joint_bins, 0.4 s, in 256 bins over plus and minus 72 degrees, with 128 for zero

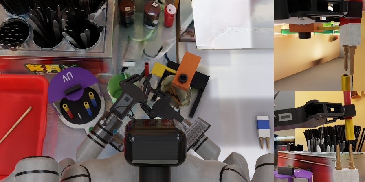R joints -28 119 -125 -85 -42 -42 36, 290 7 167, 70 72 0, 72 -70 0, 38. L joints 7 -94 161 114 -61 39 -134, 298 11 303, 78 -61 15, 62 79 0, 11. Camera -62 38 1220, 33 0 -95, -1 -100 0

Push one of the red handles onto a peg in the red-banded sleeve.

128 128 128 128 128 128 128 0 130 127 126 125 134 127 123 0
